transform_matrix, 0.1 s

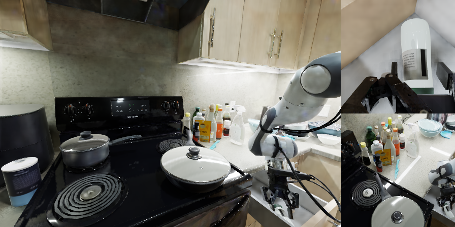R 400 -178 -165, -46 40 -79, 66 75 0, 59. Camera 165 467 365, 89 -42 -20, -42 -91 2
matrix: -0.595 0.659 -0.460 0.400 0.521 0.752 0.403 -0.178 0.611 0.000 -0.791 -0.165; gripper: 0.059

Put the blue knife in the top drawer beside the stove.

matrix: -0.597 0.670 -0.442 0.414 0.544 0.743 0.391 -0.194 0.590 -0.007 -0.807 -0.101; gripper: 0.058
